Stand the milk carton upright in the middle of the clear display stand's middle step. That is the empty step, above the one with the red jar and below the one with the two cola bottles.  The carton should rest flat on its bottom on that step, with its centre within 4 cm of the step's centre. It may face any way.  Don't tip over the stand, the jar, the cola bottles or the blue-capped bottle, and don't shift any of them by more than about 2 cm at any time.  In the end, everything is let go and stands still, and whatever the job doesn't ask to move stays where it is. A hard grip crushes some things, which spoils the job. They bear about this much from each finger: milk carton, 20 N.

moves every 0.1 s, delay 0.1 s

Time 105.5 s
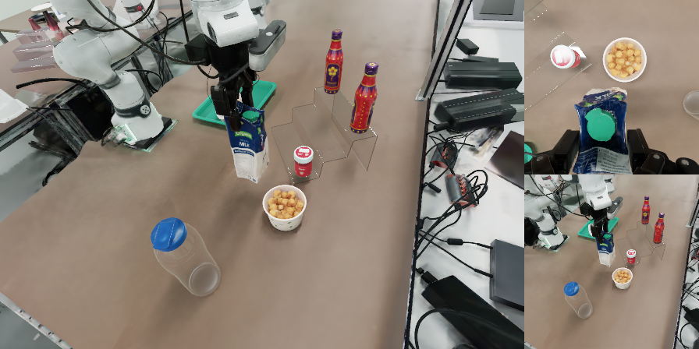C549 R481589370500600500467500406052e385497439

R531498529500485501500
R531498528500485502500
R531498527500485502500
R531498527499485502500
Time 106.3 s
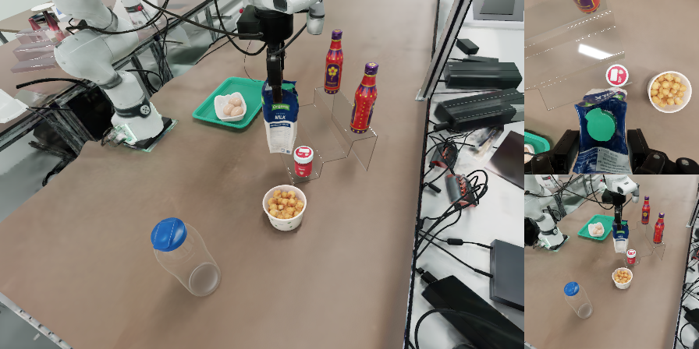C549 R501588391500600502495502400052e394500439

R532498524498485502500
R532498524498485502500
R533497524498485502500
R533497524498485502500
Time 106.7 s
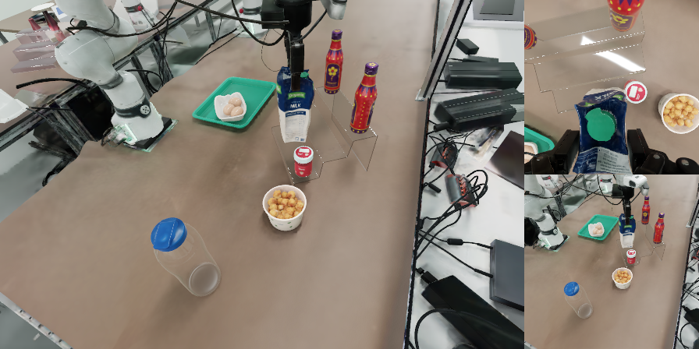C549 R511587401499600502509502400052e400503439

R534497523498485502500
R534498522498489501500
R533499521498493501500
R523500511498496501500
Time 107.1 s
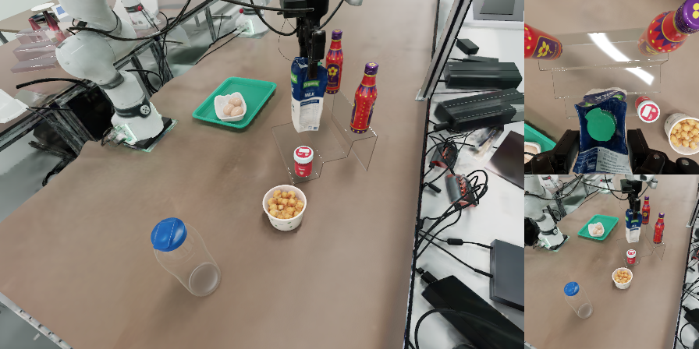C549 R521586410498600502520502402052e406507439

R520506507498498501500
R517510505
R513510502
R510513500497501501500
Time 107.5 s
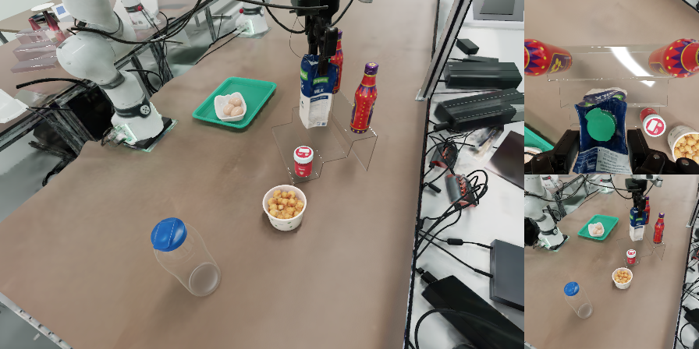C549 R526589414498600502523503403052e411510439

R507513498497501501500
R506512497497501500500
R505511496497501500500
R506510496497501499500
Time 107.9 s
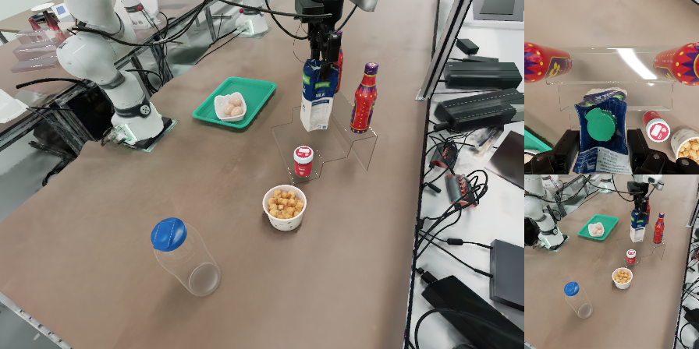C549 R527593415496600502523503403052e413512439

R506509495497501498500
R507509495497501498500
R506509495497501498500
R505508495497501498500
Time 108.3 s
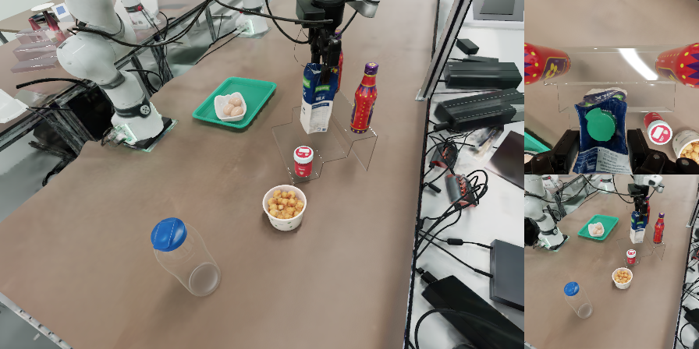C549 R527595415495600503523504403052e414513438

R505507495496501498500
R504505495496501498500
R503504496496501498500
R503503496497501498500
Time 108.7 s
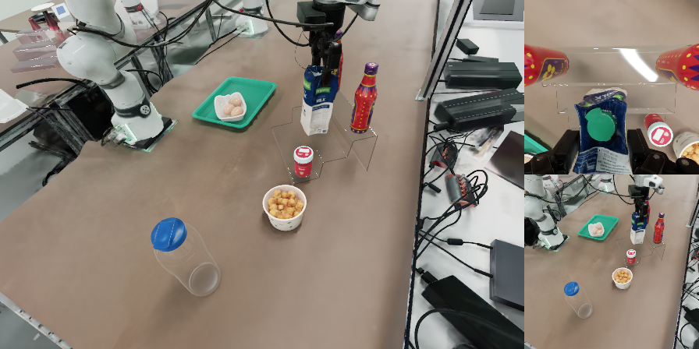C549 R527596415495600502523503403052e414513438

R503503495497501498500
R503503495497501498500
R503503495497501498500
R502503497497501498500
R500503497
R498503498
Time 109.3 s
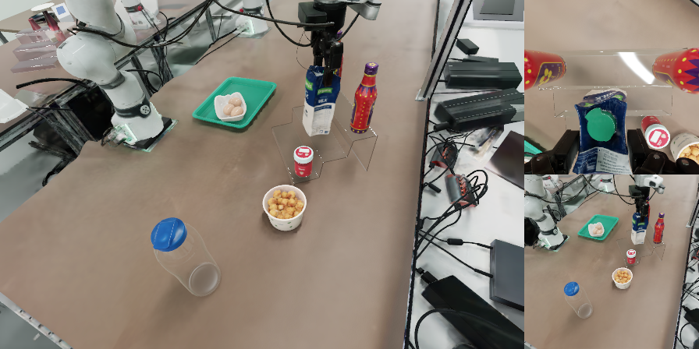C549 R529597415497600500522501402052e414513438

R496503497
R496502496
R496502496
R497502497
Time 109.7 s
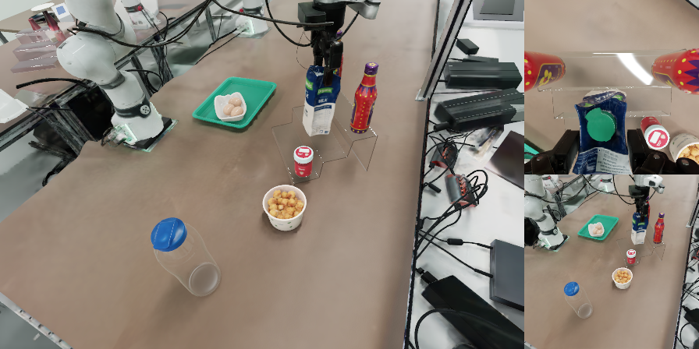C549 R529597415498600499522500402052e414512438

R498502498
R500502498
R500502499
hold
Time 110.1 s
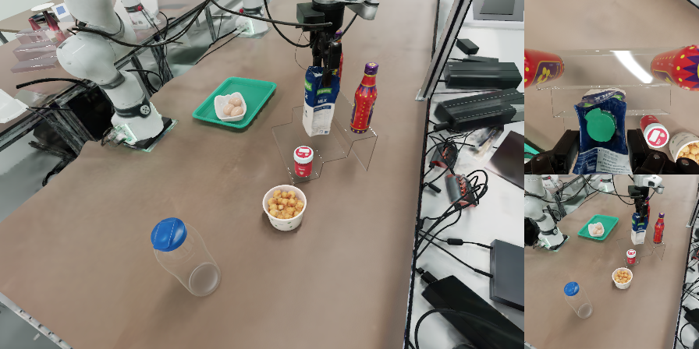C549 R528597414498600499522500402052e413512438

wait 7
R500502499500500501513
R500502499500500501513
R501501500501500500511
R504497503
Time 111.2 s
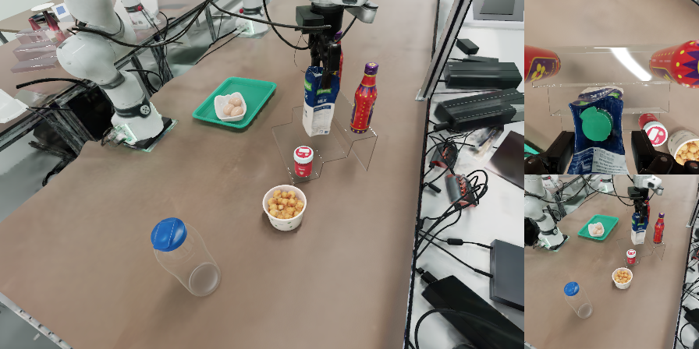C549 R527599413496600498522499402065e413512438

R505494505
R504493505
R504493505
R503494505
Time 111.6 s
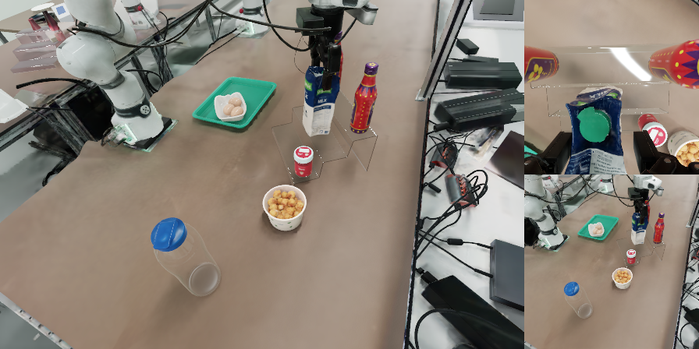C549 R528598413497600498522499402065e413512438

R502496505
R500498504
R498499502
R498486501
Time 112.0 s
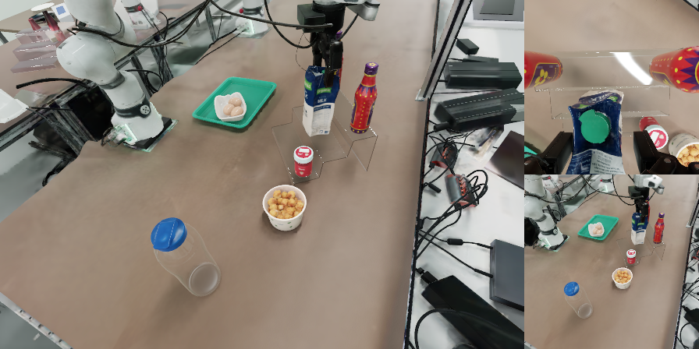C549 R529597414498600500521500402065e413512438

R498473500
R495461499
R492455499
R483456497
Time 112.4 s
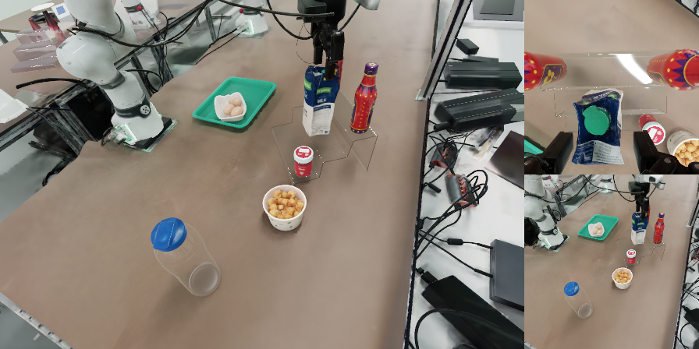C549 R529589414498600500521500402065e412511439

R476460496
R478474496
R483486495
R487497496
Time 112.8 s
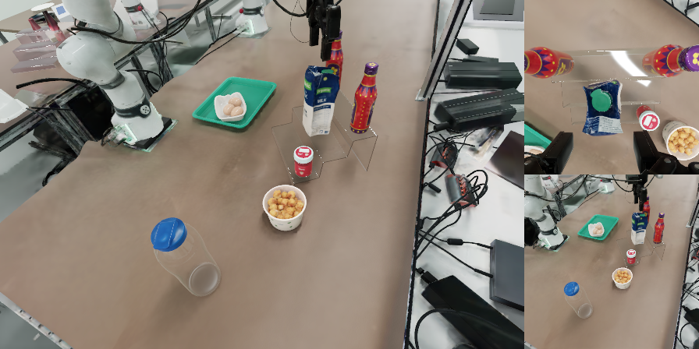C549 R525578414499600499520500402065e410509440

R490503497
R491504498
R491504498
R492503498
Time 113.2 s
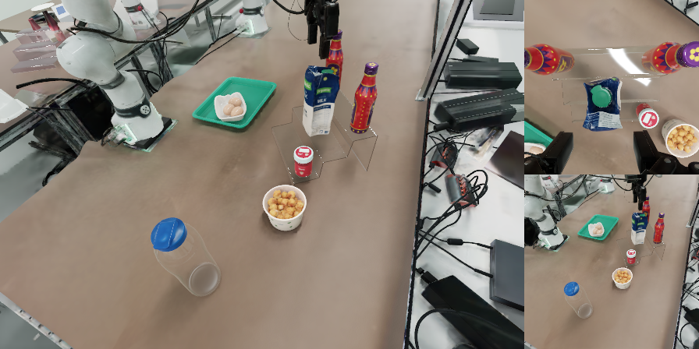C549 R524578413498600500521500402065e409509440

R494501498
R495499499
R497498500
R498498500
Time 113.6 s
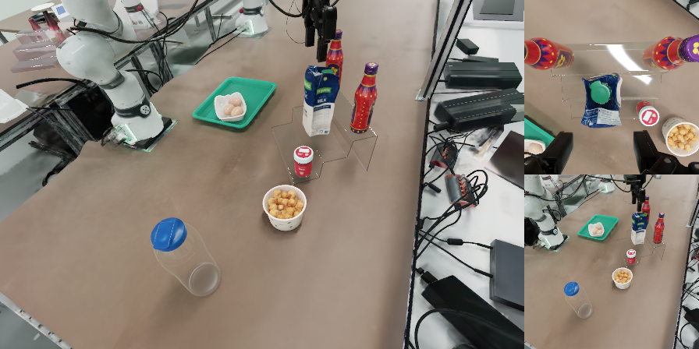C549 R523579413497600500522501402065e409508440

hold
hold
hold
R502501500
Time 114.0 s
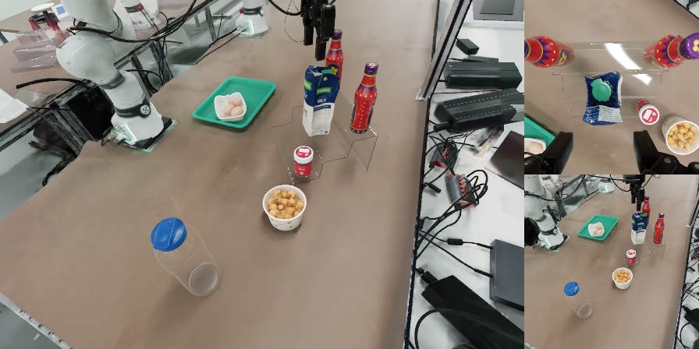C549 R522578413497600500522500402065e408508440

R502501500
R502500500
R502500500
R502500500
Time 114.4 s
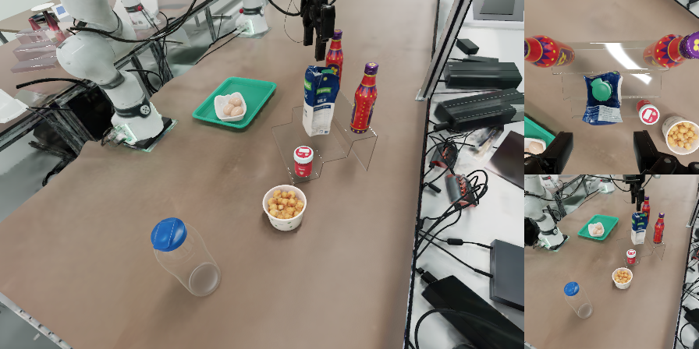C549 R522578413497600500522500402065e408508440

R502500500
R502500500
R502500500
R502500500
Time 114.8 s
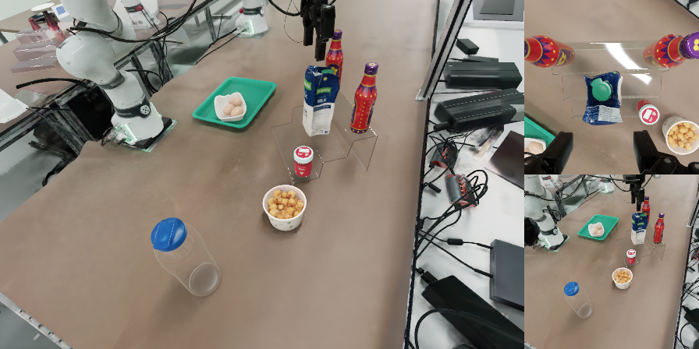C549 R522578413497600500522500402065e408508440

R502500500
R502500500
R502500500
R502500500
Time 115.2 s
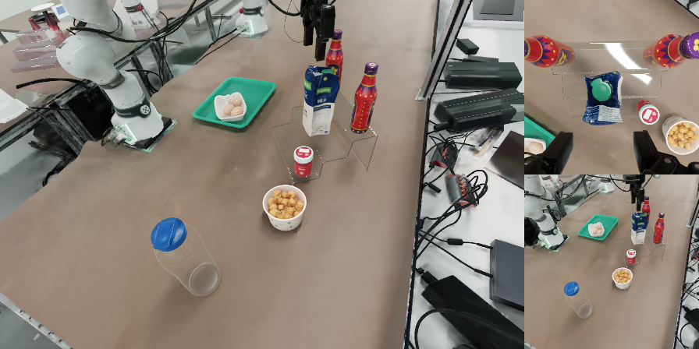C549 R522578413497600500522501402065e408508440

R502500500
R502500500
R502500500
done
